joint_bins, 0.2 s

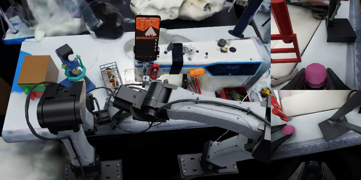R joints 64 81 67 -68 22 73, 169 -3 158, 39 -6 -92, -17 -99 0, 20. L joints 2 105 11 43 66 48, 229 66 26, 30 -90 -31, -95 -31 1, 26. Camera -105 65 826, 47 -4 -88, -8 -100 0

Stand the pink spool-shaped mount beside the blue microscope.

128 128 128 128 128 128 44 140 101 135 45 138 164 60
